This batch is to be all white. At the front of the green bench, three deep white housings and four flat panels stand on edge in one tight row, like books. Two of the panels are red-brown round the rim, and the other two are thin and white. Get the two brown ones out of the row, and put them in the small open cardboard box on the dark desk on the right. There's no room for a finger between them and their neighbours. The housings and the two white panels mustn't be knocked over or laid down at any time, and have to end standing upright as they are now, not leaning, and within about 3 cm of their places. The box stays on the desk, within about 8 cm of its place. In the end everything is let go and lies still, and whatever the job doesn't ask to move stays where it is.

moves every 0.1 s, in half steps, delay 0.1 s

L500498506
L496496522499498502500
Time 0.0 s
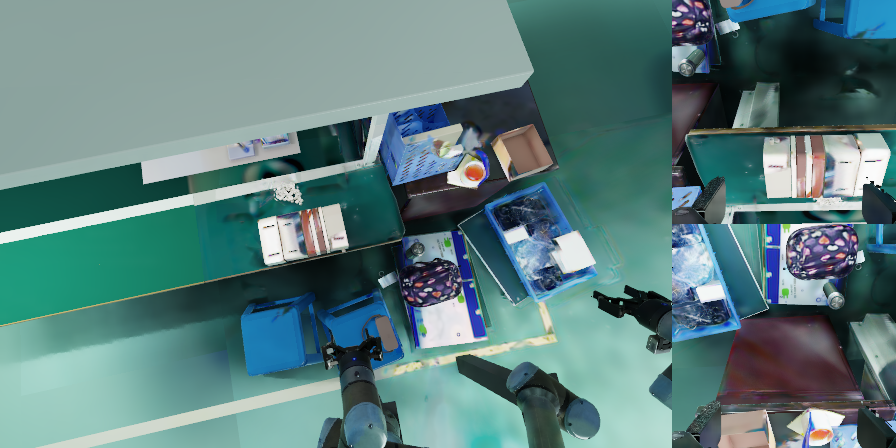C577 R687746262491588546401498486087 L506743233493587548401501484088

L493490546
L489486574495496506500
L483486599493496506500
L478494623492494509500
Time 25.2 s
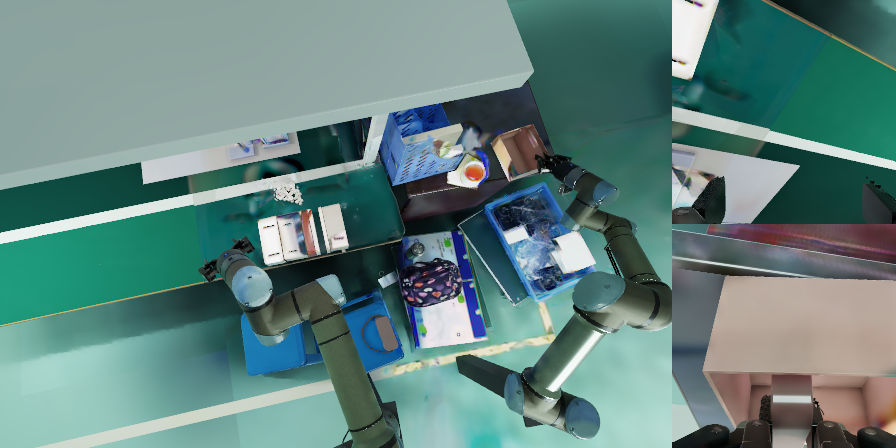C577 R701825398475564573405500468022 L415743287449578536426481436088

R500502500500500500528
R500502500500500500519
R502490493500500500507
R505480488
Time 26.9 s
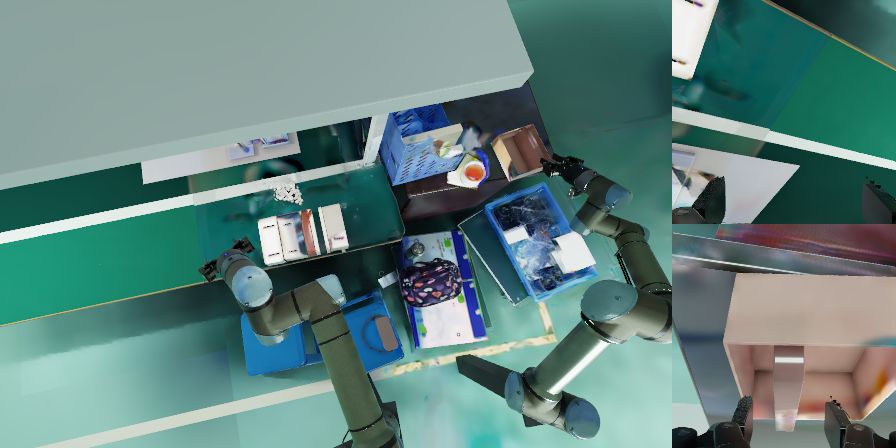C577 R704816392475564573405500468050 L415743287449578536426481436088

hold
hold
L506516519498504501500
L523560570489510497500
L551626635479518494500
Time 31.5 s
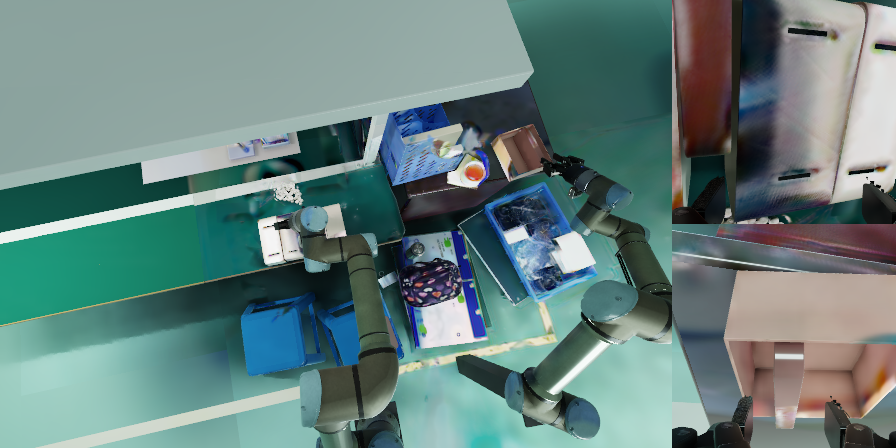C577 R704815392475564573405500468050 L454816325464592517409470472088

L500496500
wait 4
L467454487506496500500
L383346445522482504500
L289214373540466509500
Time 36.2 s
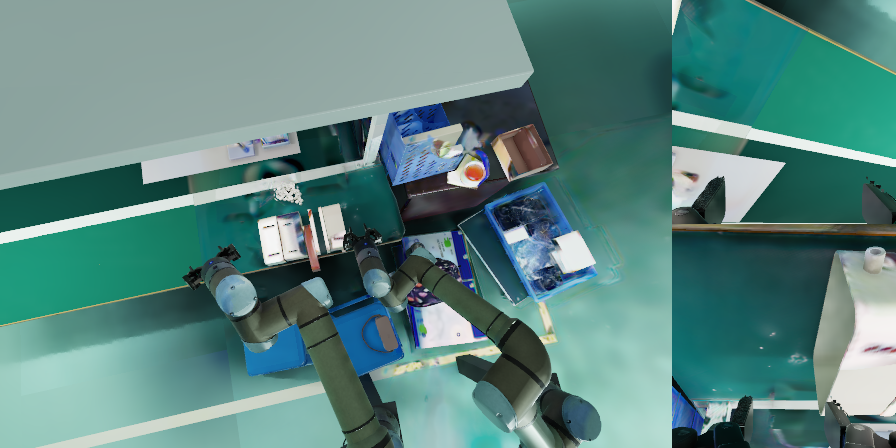C577 R511812315484569570402500479050 L406742282447577535426478436088

R378514371506502500500
R390512368506500500500
R374512343509498502500
R429508402
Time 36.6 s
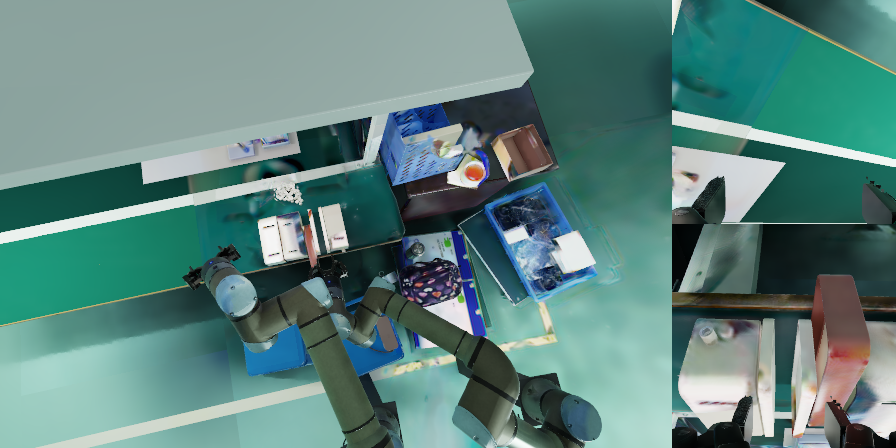C577 R482814285484565574402500479050 L406742282447577535426478436088

R471506459
R493504490
R500504500
R500504500
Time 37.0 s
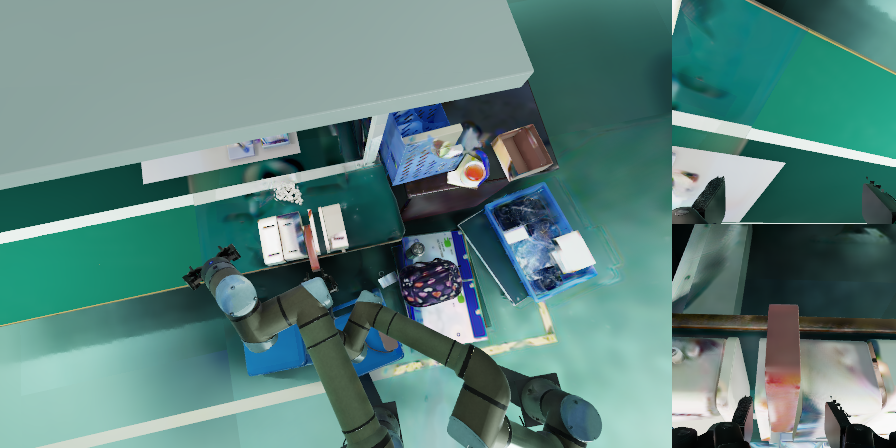C577 R478814280483564575402500478050 L406742282447577535426478436088

R500504500
R500504500
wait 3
R498508509
R496514516
R497518524
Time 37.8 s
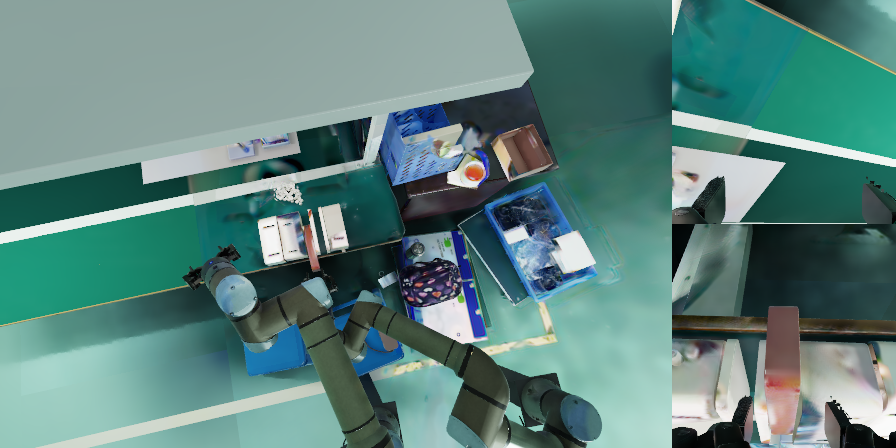C577 R478815280484564575402500478050 L406742282447577535426478436088

R497518524
R497520524
R497520524
R497518526
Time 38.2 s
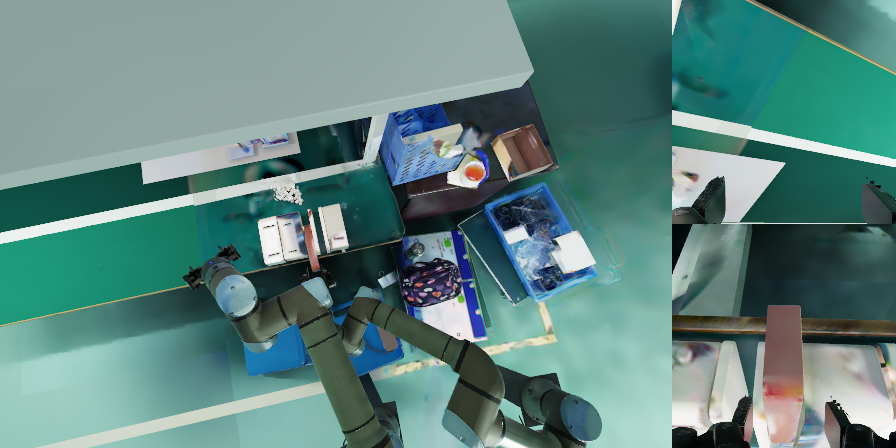C577 R477819284484564575402500479050 L406742282447577535426478436088

R497518526
R497520524
R497520524
R497520524
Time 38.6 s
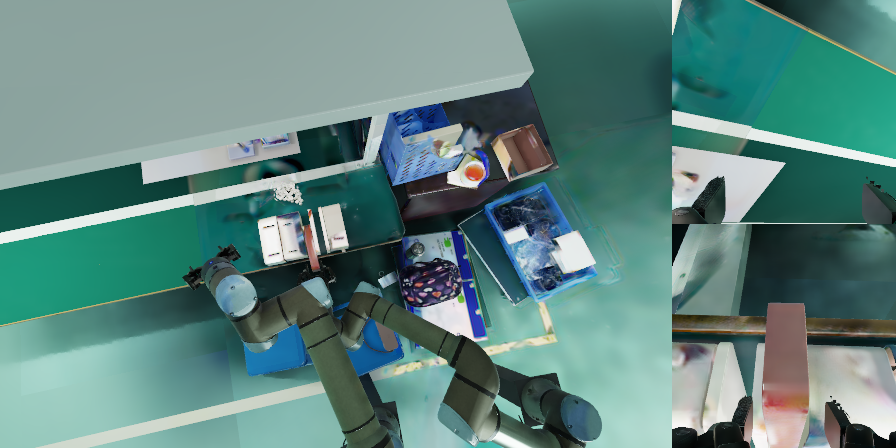C577 R477823289484564575402500479050 L406742282447577535426478436088

R499518523
R499514517
R500510513
R498506509500498500460
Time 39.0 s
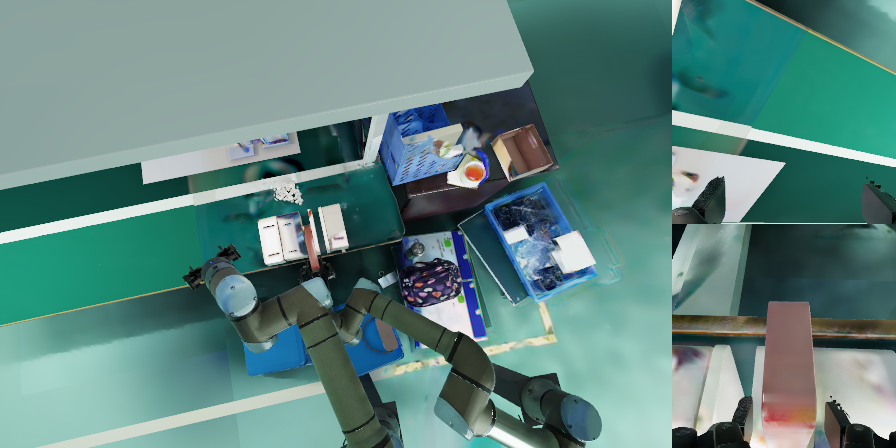C577 R476825292484564575402500479050 L406742282447577535426478436088

R500504506500498500460
R499500504500498500460
R501502502500500500467
R501502502500500500470
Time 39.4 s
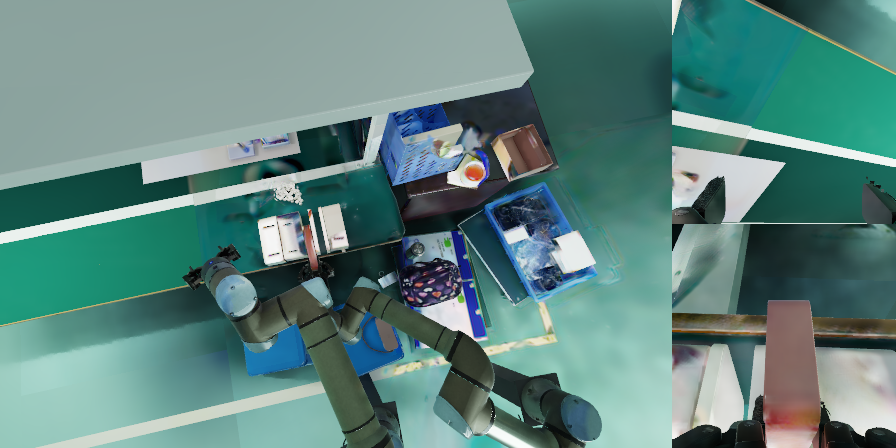C577 R476826293483564575403500478030 L406742282447577535426478436088

R502502501500500500470
R502496501500500500470
R502490499
R502478499
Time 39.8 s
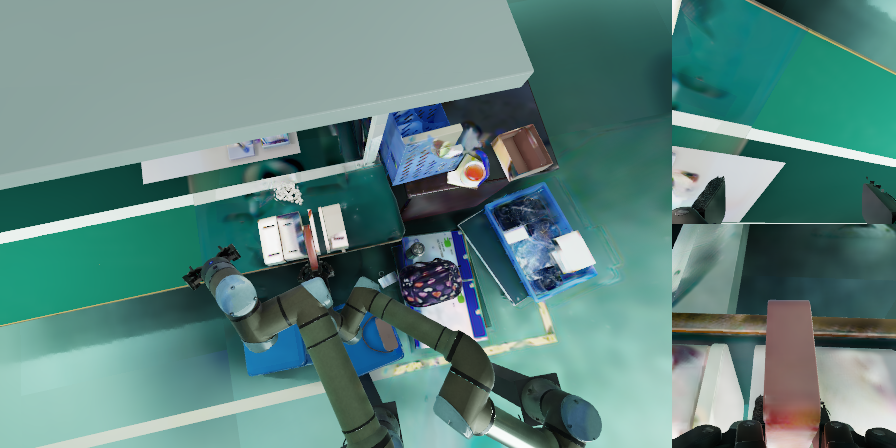C577 R476826293483564575403500478030 L406742282447577535426478436088

R501466498
R501460498
R501460496
R501462496
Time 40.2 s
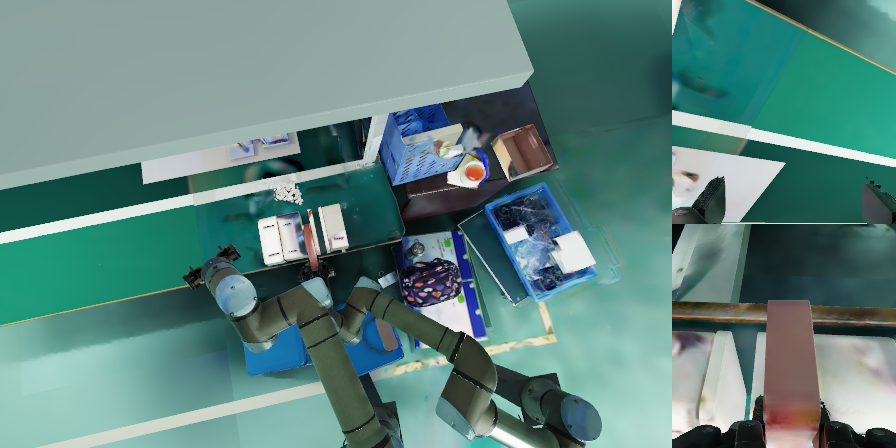C577 R476821293483564575403500478030 L406742282447577535426478436088

R499462496
R499462496
R499460496
R499458496
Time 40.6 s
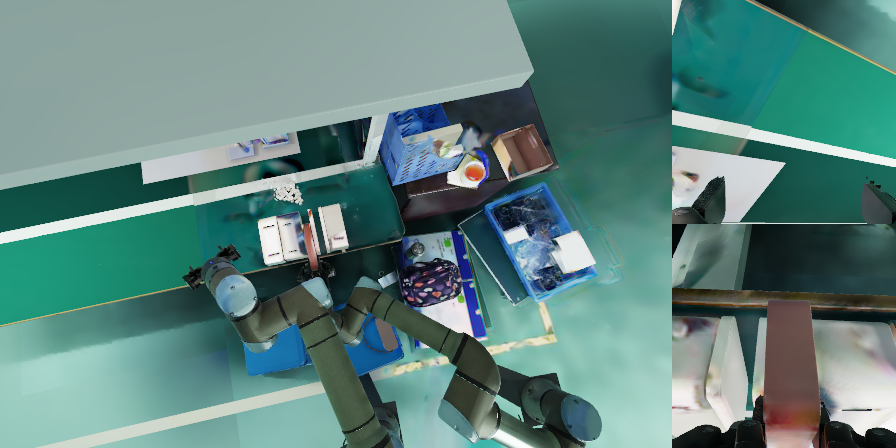C577 R476816292483565574403500478030 L406742282447577535426478436088

R499458496
R498458494
R499468496
R499468496
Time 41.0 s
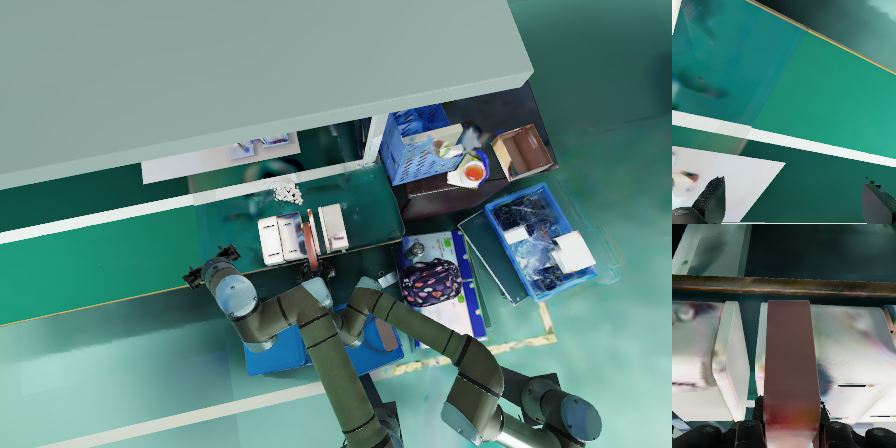C577 R477810292483565574403500478030 L406742282447577535426478436088

R499466496
R501458496
R501458496
R501458496
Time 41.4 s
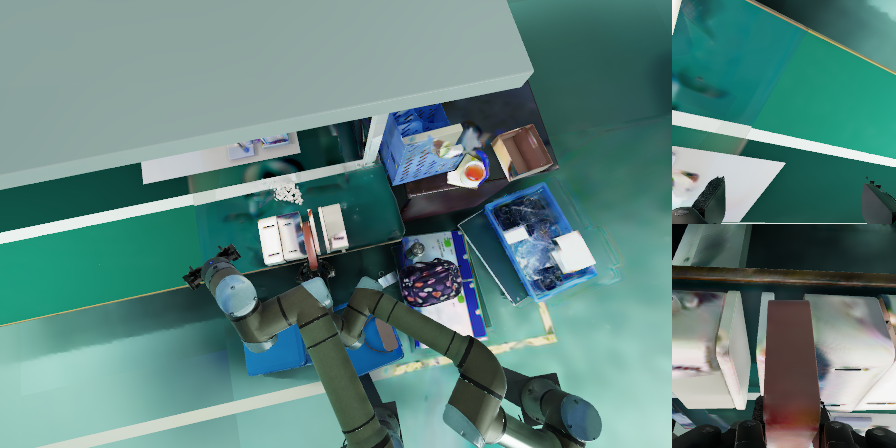C577 R477805291483565574403500478030 L406742282447577535426478436088

R499458496
R499470496
R499482498
R499490498
